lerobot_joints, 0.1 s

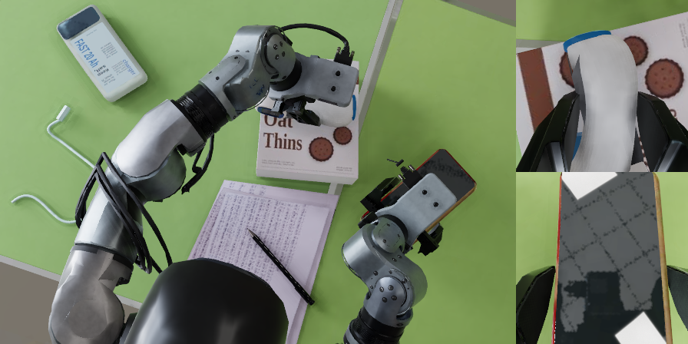R joints -27 -2 -9 -24 67 68 -79, 293 -178 60, 57 -33 -75, -49 -87 1, 78. L joints -89 22 -58 53 -16 27 -71, 367 -2 96, 0 -54 -84, -100 -5 3, 39. Camera 118 -6 966, 15 6 -99, 36 -93 0
{"right_j1.pos": -27.3, "right_j2.pos": -2.2, "right_j3.pos": -9.4, "right_j4.pos": -23.7, "right_j5.pos": 67.2, "right_j6.pos": 68.0, "right_j7.pos": -79.5, "right_grip.pos": 95, "left_j1.pos": -89.5, "left_j2.pos": 21.9, "left_j3.pos": -57.8, "left_j4.pos": 52.8, "left_j5.pos": -15.7, "left_j6.pos": 27.3, "left_j7.pos": -71.1, "left_grip.pos": 47}

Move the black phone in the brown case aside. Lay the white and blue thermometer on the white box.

{"right_j1.pos": -27.5, "right_j2.pos": -1.0, "right_j3.pos": -10.6, "right_j4.pos": -24.1, "right_j5.pos": 65.7, "right_j6.pos": 69.5, "right_j7.pos": -78.5, "right_grip.pos": 78, "left_j1.pos": -89.9, "left_j2.pos": 21.2, "left_j3.pos": -58.7, "left_j4.pos": 53.6, "left_j5.pos": -14.7, "left_j6.pos": 26.9, "left_j7.pos": -70.8, "left_grip.pos": 71}
